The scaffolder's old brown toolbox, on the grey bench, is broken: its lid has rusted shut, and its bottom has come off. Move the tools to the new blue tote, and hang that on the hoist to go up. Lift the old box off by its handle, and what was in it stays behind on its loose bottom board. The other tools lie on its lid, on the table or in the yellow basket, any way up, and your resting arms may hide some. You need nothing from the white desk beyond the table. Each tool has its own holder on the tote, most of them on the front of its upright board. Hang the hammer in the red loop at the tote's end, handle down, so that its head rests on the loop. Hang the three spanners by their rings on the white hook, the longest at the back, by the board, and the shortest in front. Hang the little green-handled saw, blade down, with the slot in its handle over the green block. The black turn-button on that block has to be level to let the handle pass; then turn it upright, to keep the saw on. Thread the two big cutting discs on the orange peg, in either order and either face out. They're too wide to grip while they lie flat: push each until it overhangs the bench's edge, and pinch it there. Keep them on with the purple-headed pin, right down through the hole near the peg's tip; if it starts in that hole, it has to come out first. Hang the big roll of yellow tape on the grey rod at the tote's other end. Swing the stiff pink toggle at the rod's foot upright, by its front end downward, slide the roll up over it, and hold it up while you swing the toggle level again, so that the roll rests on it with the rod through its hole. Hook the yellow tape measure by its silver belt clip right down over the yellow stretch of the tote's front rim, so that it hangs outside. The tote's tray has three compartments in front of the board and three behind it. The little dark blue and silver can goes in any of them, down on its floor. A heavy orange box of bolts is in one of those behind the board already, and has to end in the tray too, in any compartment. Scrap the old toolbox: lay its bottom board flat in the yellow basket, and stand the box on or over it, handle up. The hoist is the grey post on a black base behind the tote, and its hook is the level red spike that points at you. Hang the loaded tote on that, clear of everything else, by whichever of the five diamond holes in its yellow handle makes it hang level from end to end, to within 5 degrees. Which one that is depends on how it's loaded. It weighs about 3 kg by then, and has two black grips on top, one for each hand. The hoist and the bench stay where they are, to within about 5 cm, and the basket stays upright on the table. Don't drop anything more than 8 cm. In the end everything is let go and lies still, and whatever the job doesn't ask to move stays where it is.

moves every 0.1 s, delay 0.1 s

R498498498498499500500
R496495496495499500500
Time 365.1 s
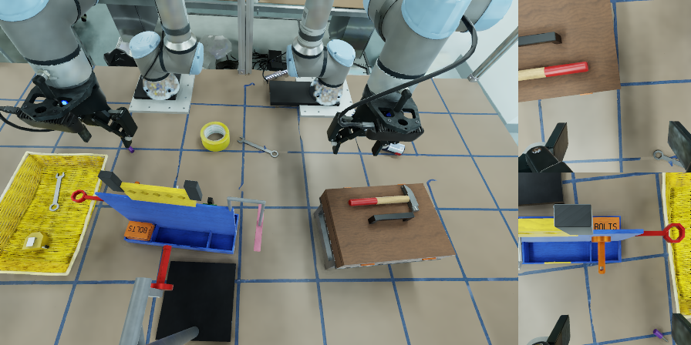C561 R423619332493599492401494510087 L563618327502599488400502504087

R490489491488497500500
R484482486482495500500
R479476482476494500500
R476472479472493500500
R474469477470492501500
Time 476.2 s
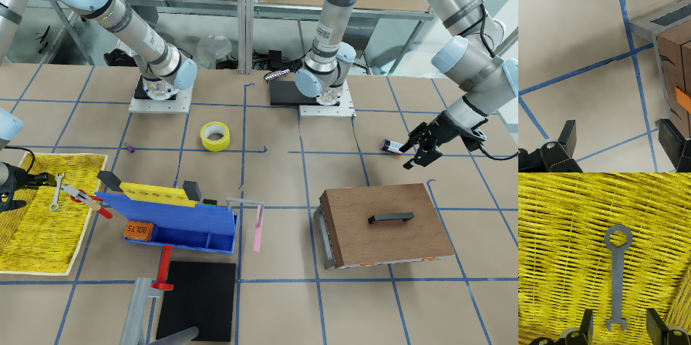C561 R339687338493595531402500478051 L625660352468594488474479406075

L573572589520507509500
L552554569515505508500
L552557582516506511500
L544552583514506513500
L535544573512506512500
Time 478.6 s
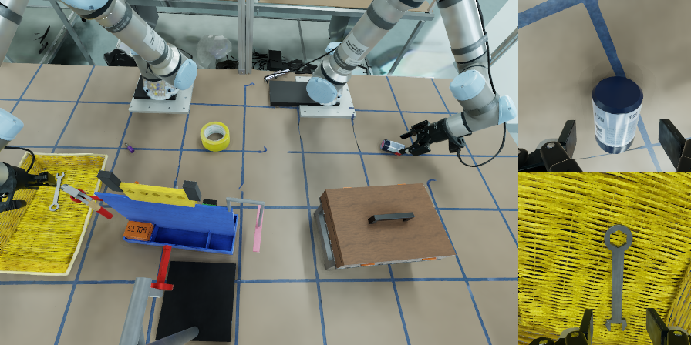C561 R339687338493595531402500478051 L653693391453587518465500406075

L496511501
L497510501
L497509501
L497507500
L497507500
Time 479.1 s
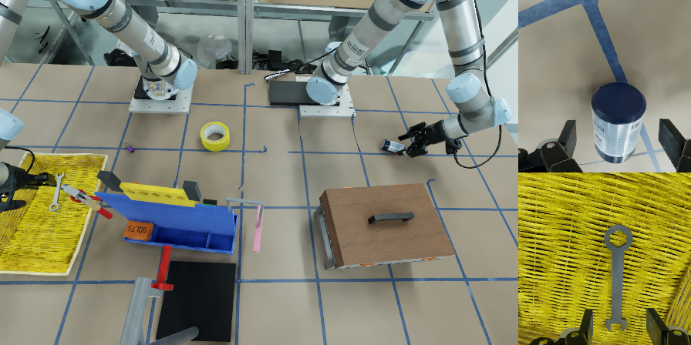C561 R339687338493595531402500478051 L652696391453587518465500406075

L497506500
L497506500
L497506500
L498506500
L498506500
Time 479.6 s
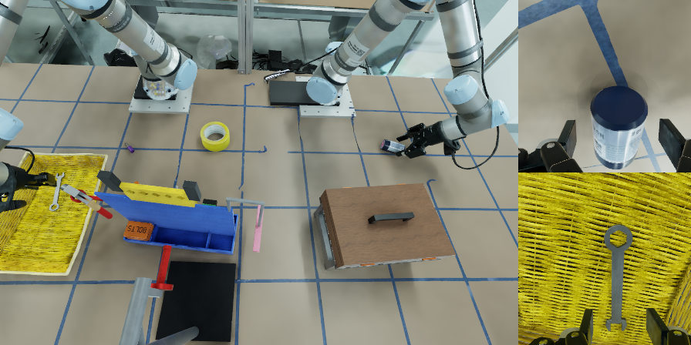C561 R339687338493595531402500478051 L652698391453587518465500406075

L498505500
L498505500
L497505500
L497505500
L497505500
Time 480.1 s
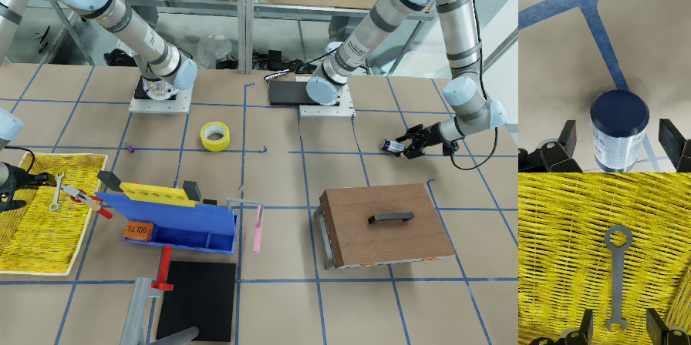C561 R339687338493595531402500478051 L652699391453587518465500406075

L497505500
L498505501
L498505501
L498504500
L498503500
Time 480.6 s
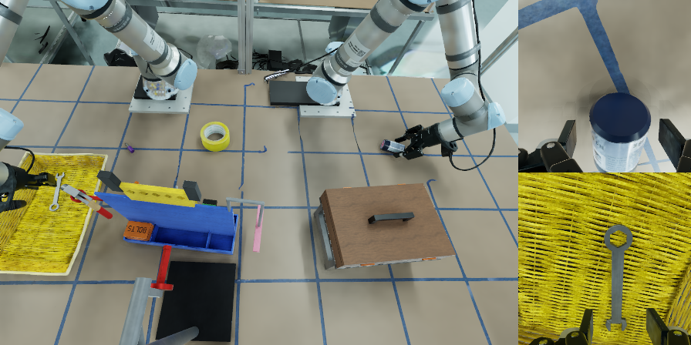C561 R339687338493595531402500478051 L651700392453587518465500406075

L498502500500501501460
L499501500500501501460
L498501500500501500460
hold
L499500500500500500460
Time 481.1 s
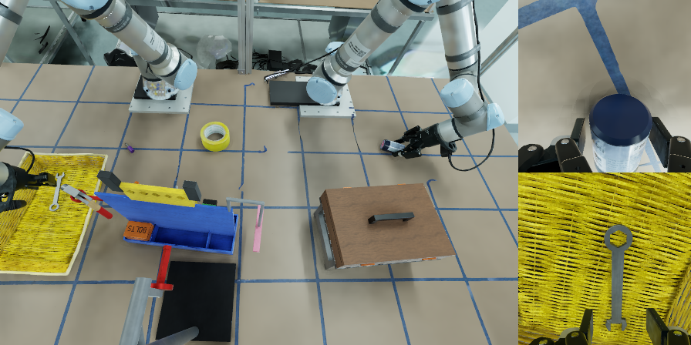C561 R339687338493595531402500478051 L651701392453586518465500406053

L499500500500500500460
L499500500500500500460
L499500500500500500460
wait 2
L499498500
L499495500
L500487500
L500480500
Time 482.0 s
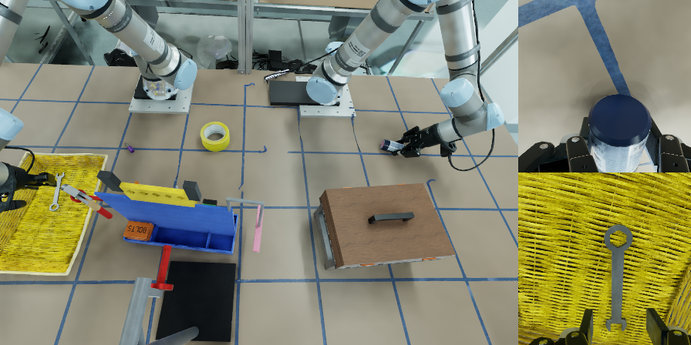C561 R339687338493595531402500478051 L651700392453586518465500406047

L501472499
L501467499
L501473499
L501480500
L501488500
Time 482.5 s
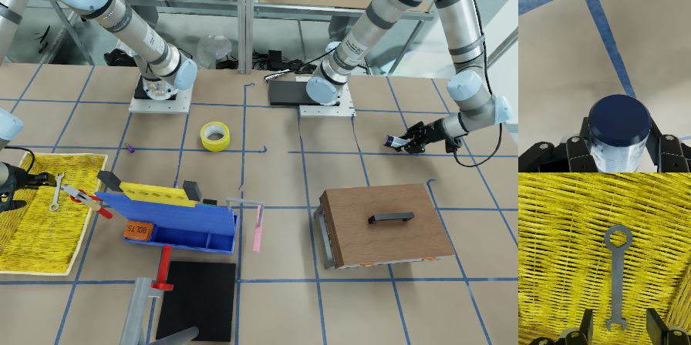C561 R339687338493595531402500478051 L651693392453586518465500406047

L501494500
L501497500
L501498500
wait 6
L499500498
L492499494500502499490
L482498487501503498490
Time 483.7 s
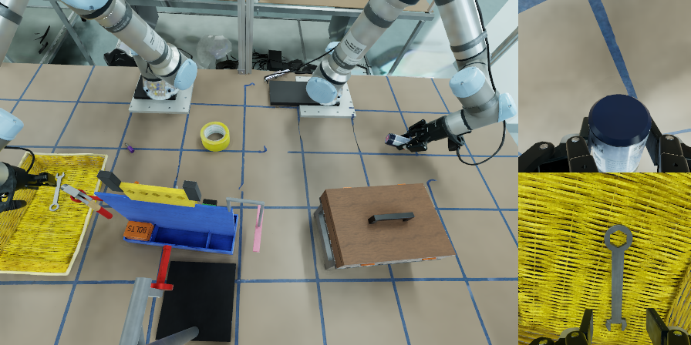C561 R339687338493595531402500478051 L651691392453586518465500406047

L469497478502505496490
L454496471504507495490
L439494465504509493490
L424493462505511492490
L410492461505513490490
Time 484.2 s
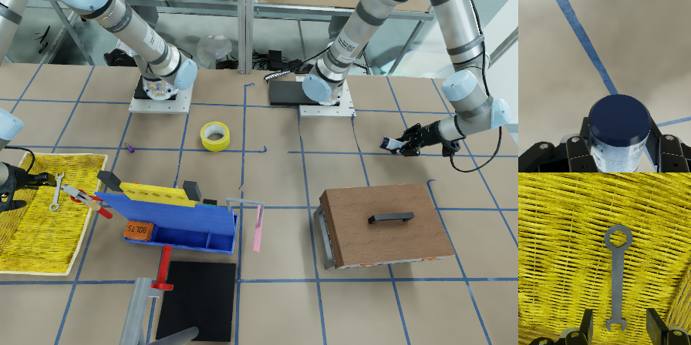C561 R339687338493595531402500478051 L641689385458588522460504409047

L396491464504515489490
L385490469504516487490
L375490476502517487490
L402492485501513489490
L397492493500513489490
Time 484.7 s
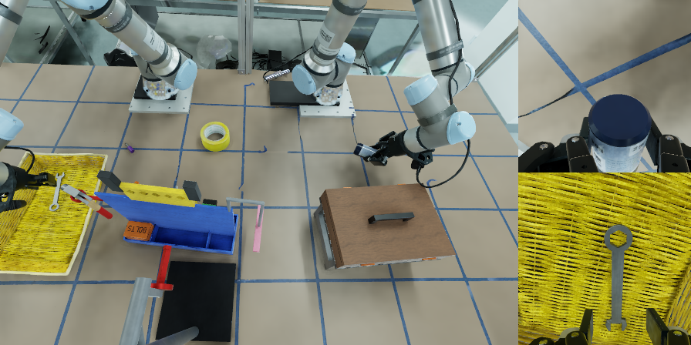C561 R339687338493595531402500478051 L610686374473591532447513416047

L391492503499514489490
L379491512498515488490
L370490524496517487490
L399492523497513490490
L400492532495513491490
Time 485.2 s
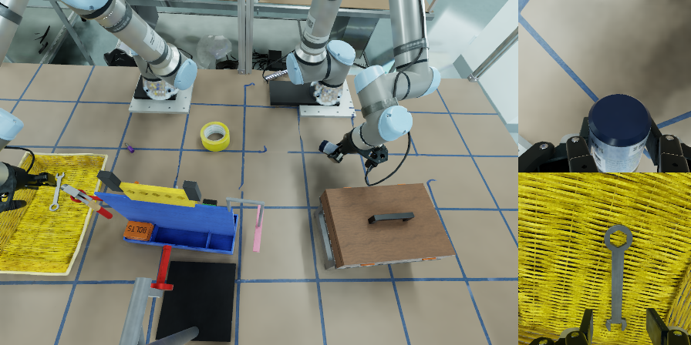C561 R339687338493595531402500478051 L576683375489594533437519425047

L402492542494513491490
L398492552493514492490
L398492563492515492490
L403492570491515493490
L412492574491514494490
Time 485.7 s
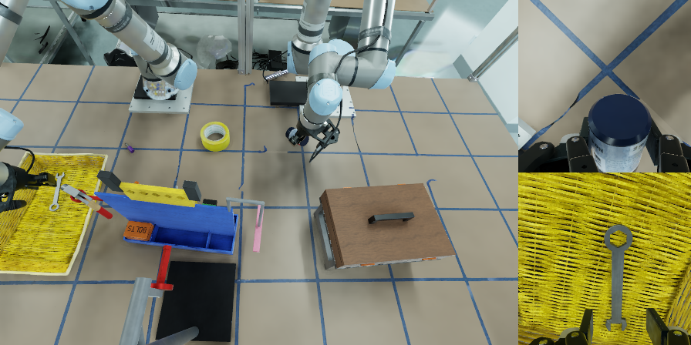C561 R339687338493595531402500478051 L546681388502596527429521433047

L423493574491513496490
L435494572492512497490
L447495567493510498490
L458496559494508498490
L469497548495507499490
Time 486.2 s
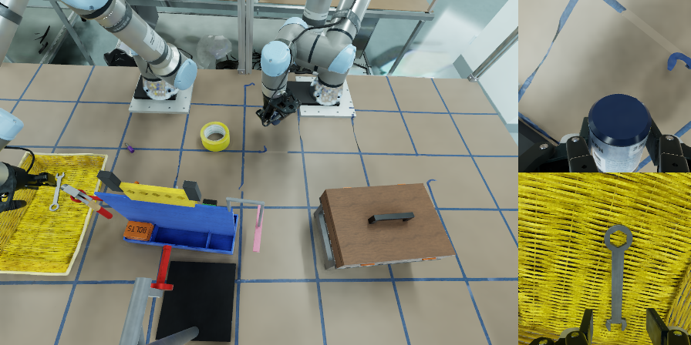C561 R339687338493595531402500478051 L524678409510598518421518441047

L479498536497505499490
L487500523498503500490
L493500514
L497501508
L499501505
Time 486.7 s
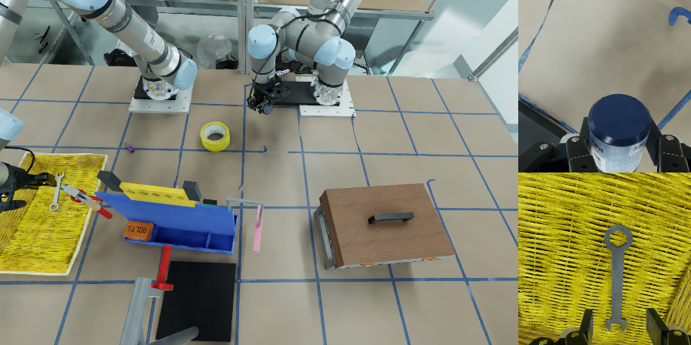C561 R339687338493595531402500478050 L517677419511598514418517445047

L499501503
L500501502
L500501502
L500502502
L500502502
L500502501
hold
hold
hold
L500501502
L500501502
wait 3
L497500495499501500490
L488498478495505500490
L473494452490510501490
L455490420483516502490
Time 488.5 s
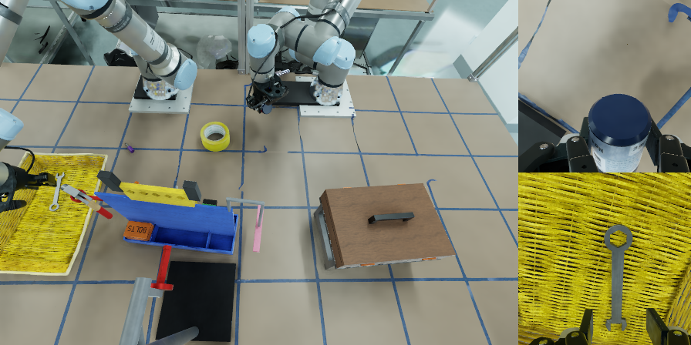C561 R339687338493595531402500478050 L516677419511599513418516445047

L434487390477521502490
L443489406480518502490
L428488388476521501490
L412487374472524501490
L427489397476519501490
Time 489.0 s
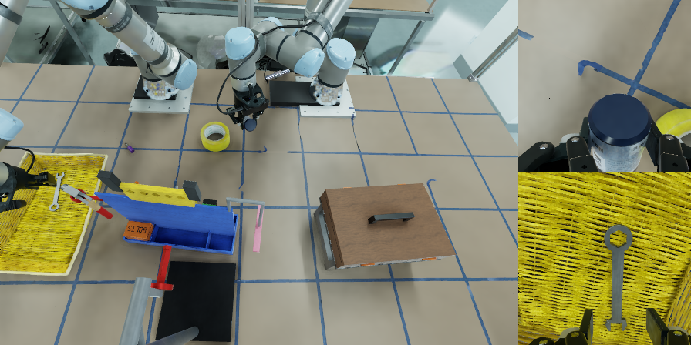C561 R339687338493595531402500478050 L499674392509599491409505460047

L410489382471522500490
L432493414478516500490
L414493399473519499490
L399495391468521498490
L416497411473517498490
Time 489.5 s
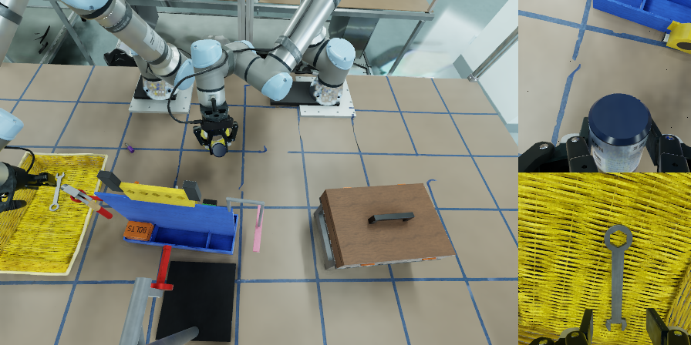C561 R339687338493595531402500478050 L475672360503593463402496480047

L404499408469517497490
L400503413467517497490
L421504433474513497490
L418507438472512497490
L422511447472510497490
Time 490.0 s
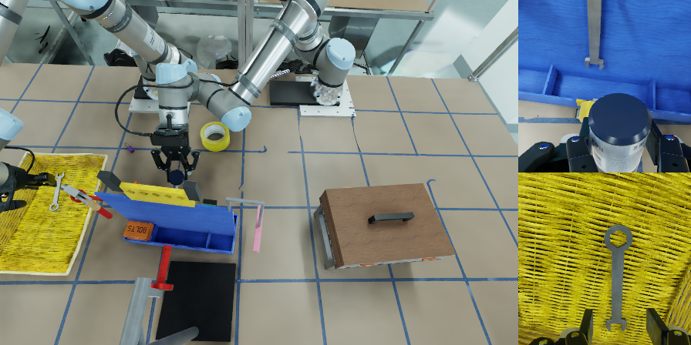C561 R339687338493595531402500478050 L446672333496577436400495500047

L424515454471509497490
L432517463473508497490
L445517474476506498490
L461514484482504498490
L476510491488502499490
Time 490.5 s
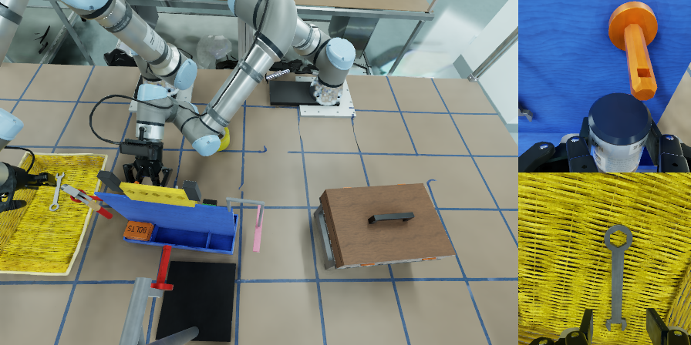C561 R339687338493595531402500478050 L424676320491557418401498510047

L487506495493501499490
L493503497497500499490
L497501498
hold
hold
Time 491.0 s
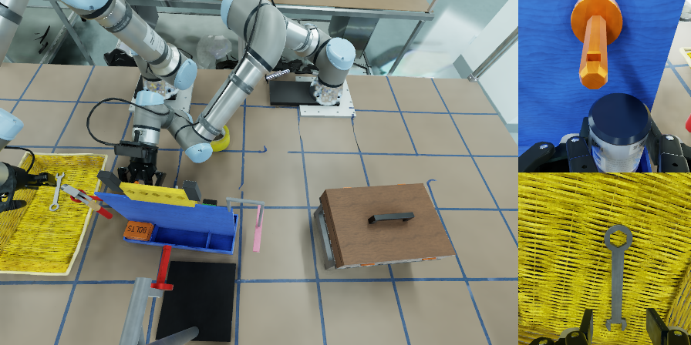C561 R339687338493595531402500478050 L420678319490550414401500511047

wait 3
L500502499
L500503498
L500505495
L499507493
L499509491
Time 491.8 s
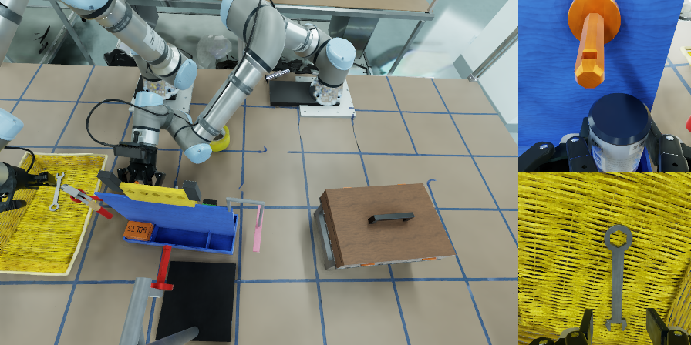C561 R339687338493595531402500478050 L419678319491551414401501511047

L500510490
L500512492
L500512494
L500510496
L500510497
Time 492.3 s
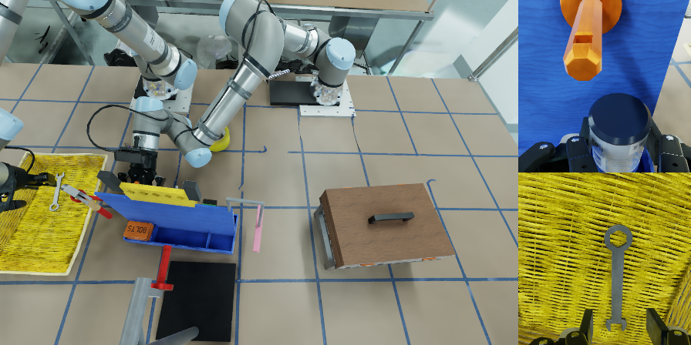C561 R339687338493595531402500478050 L419682316491550414401501511047

L501509498
L501509498
L501509499
L501509499
L501508499
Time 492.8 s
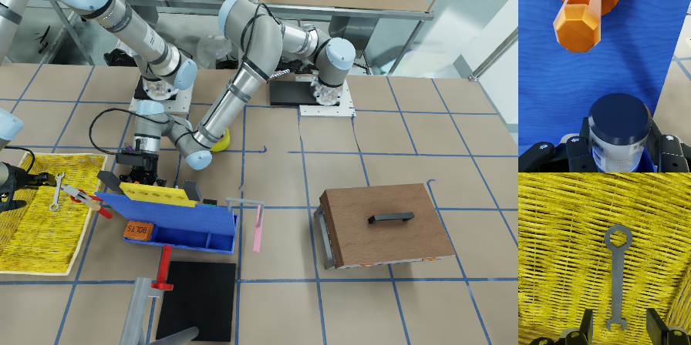C561 R339687338493595531402500478050 L419685316491550414401501511047

L501507499
L501507499
L500506499
L500506498
L500505498
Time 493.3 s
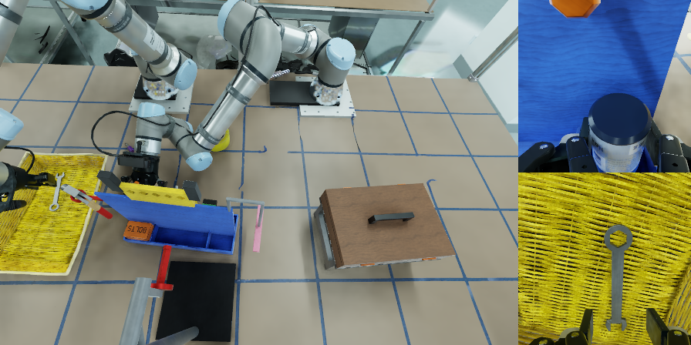C561 R339687338493595531402500478050 L419687316491551414401501511047

L501504499
L501504499
L501503499
L501504499
L501504499
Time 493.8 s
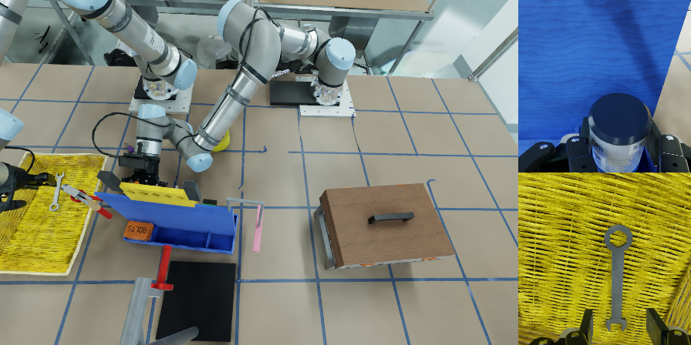C561 R339687338493595531402500478050 L419688316491550414401501511047

L501504499
L501504499
L500504499
L500504499
L500504499
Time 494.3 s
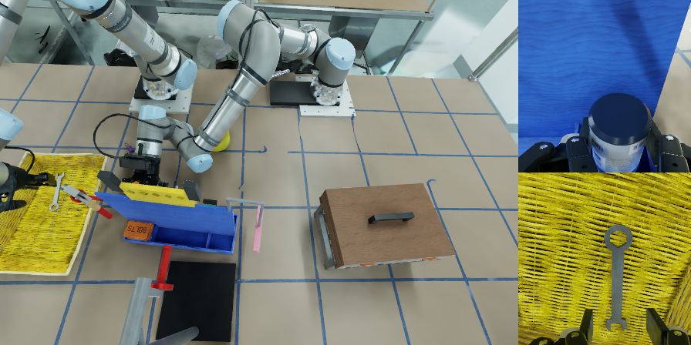C561 R339687338493595531402500478050 L419689316491551414401501511047

L501503499
L501502499
hold
hold
hold
L501500499500500501518
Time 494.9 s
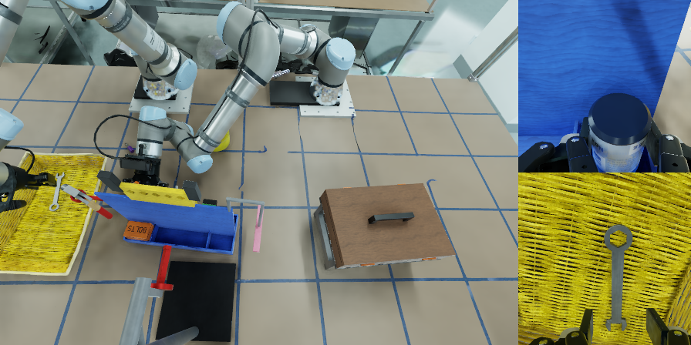C561 R339687338493595531402500478050 L419690316491550414401501511047

L501500500500500501518
L501495510500500500518
L502489519500500500518
L503469530500500500515
L503449540
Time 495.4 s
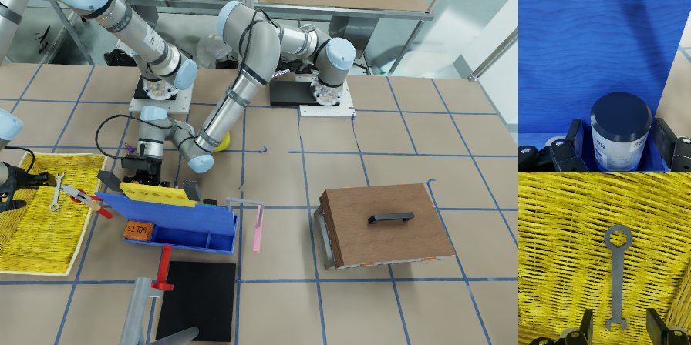C561 R339687338493595531402500478050 L420690317490551414401500511065

L502454533
L502464525
L501478515
L500487508
L500493504
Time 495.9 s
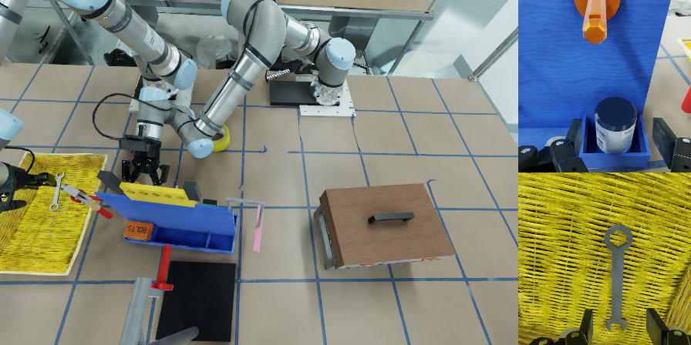C561 R339687338493595531402500478050 L421679326490550414401500511065

L499495503
L499496502
L499497502
L499497502
L499497502
L499497501
L500498501
hold
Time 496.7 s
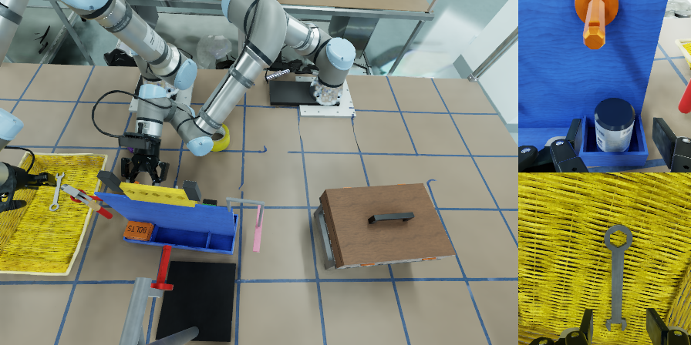C561 R339687338493595531402500478050 L420678326490550414401500511065

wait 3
L501499499
L505499497500502498500
L511497495500505496500
L519496492501509493500
L528494489501513490500
L536492488501516487500
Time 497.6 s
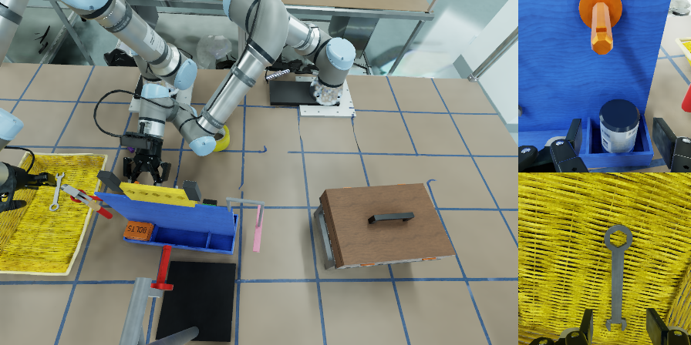C561 R339687338493595531402500478050 L423677326489551415401503515065

L544490488500519485500
L550488490499522483500
L555485493498525481500
L559483497496527480500
L561481502494528480500
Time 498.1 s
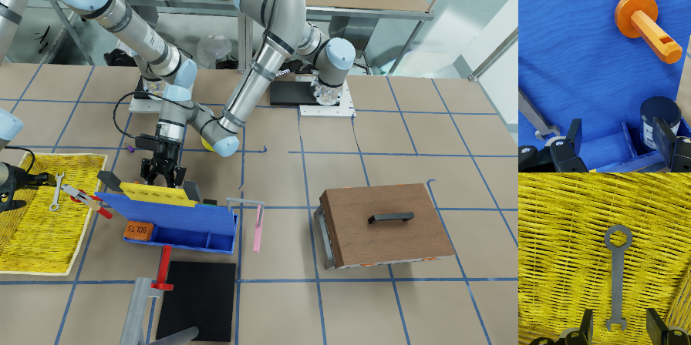C561 R339687338493595531402500478050 L436674323480553418408519535065

L563479507493529480500
L563478512491529480500
L561477517489529480500
L558477521488528480500
L554477524487526481500
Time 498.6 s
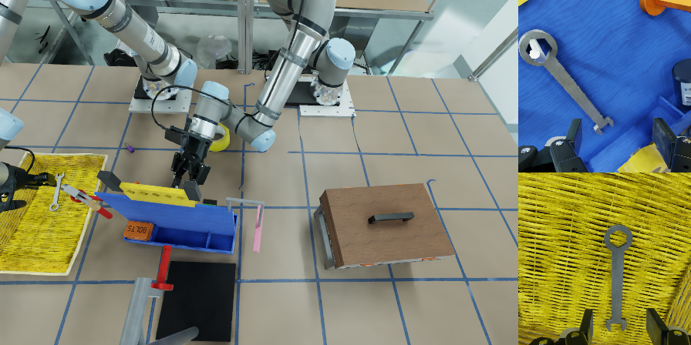C561 R339687338493595531402500478050 L454668325467553422428540557065

L549478525487524483500
L544480525488521485500
L537483524489518487500
L530486520491515490500
L521490515493511492500
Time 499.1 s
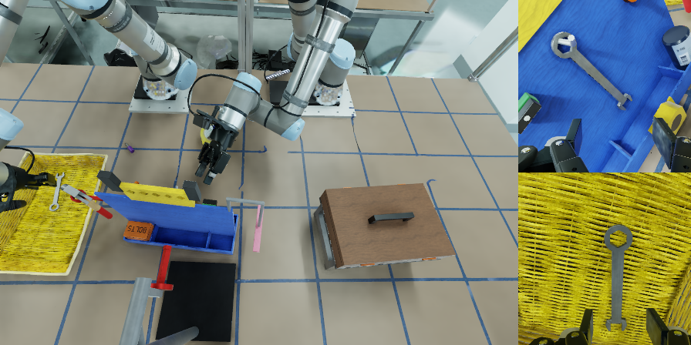C561 R339687338493595531402500478050 L468662332457549424451558566065

L514494510495507495500
L508496506497504497500
L504498503
L502499501
hold
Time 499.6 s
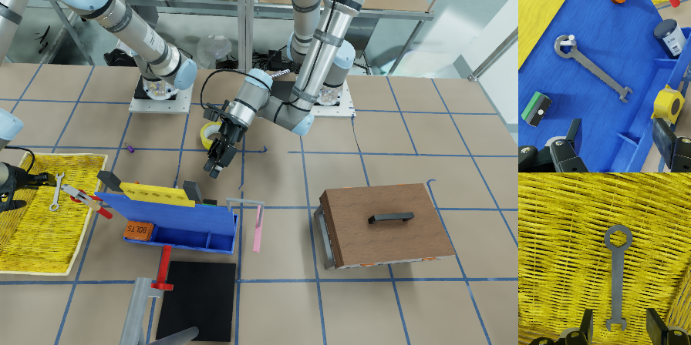C561 R339687338493595531402500478050 L473660335454548425460563566065

L502500498
L506501495500502497500
L512502490499505494500
L519503486499508490500
L527505481498511486500
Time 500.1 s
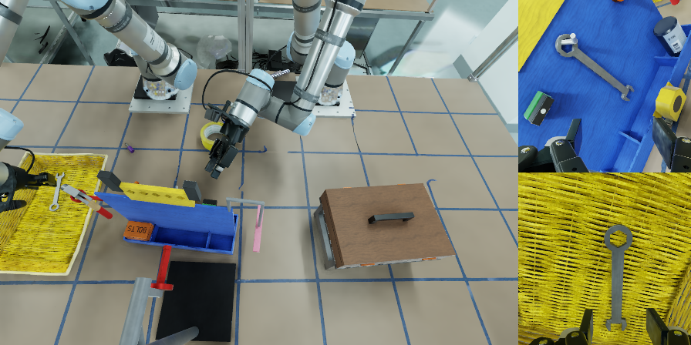C561 R339687338493595531402500478050 L474660334453548426462565566065

L534505477498513483500
L541505475497516481500
L547505474497518480500
L552503474497520480500
L555502476496521480500
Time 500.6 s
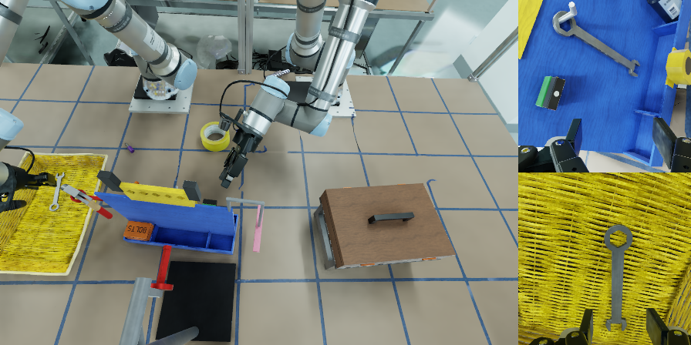C561 R339687338493595531402500478050 L484661327452555431484572568065

L557500478495522481500
L557498481495522483500
L555496484494522485500
L552495487494520488500
L548493489494519490500
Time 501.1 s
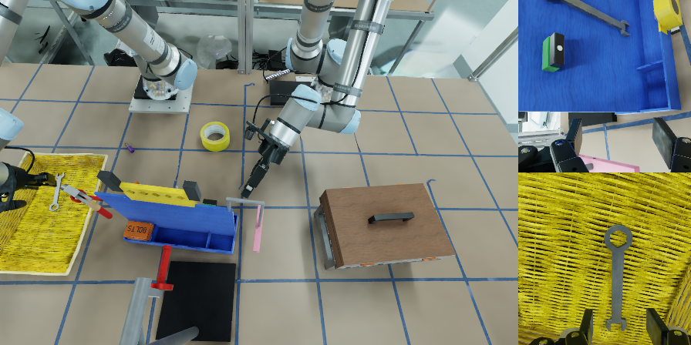C561 R339687338493595531402500478050 L501661320449561439513575564065

L542493492494516492500
L534494494495513494500
L525495496496509496500
L516497498497506498500
L509498499499503499500
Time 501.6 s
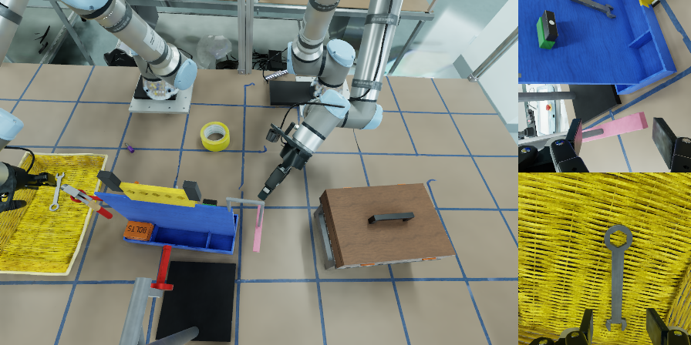C561 R339687338493595531402500478050 L512659318444562444529577556065

L505499499
L502500499
hold
hold
hold
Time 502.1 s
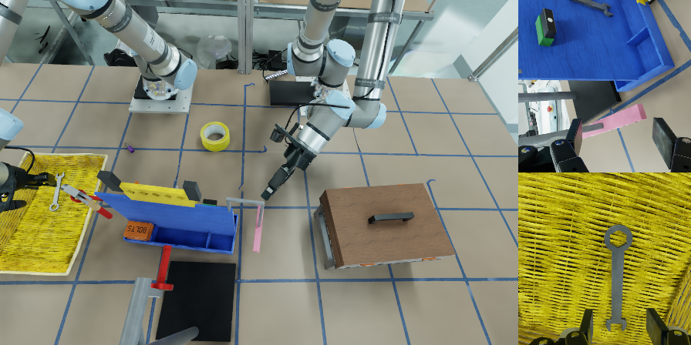C561 R339687338493595531402500478050 L514659318444562445531577555065

hold
L499501499500500500460
L499502498500500500460
L497505496500500500460
L495507495
L493509493500500500460
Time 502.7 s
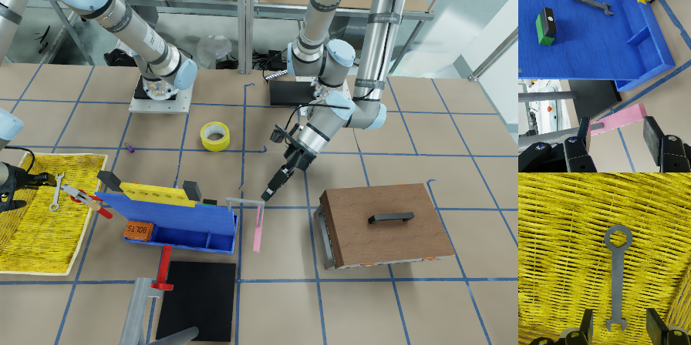C561 R339687338493595531402500478050 L514659317444562445531577555043

L492510492500500500465
L491511492500500500475
L491512491500500500475
L492512493500500500487
L493512494
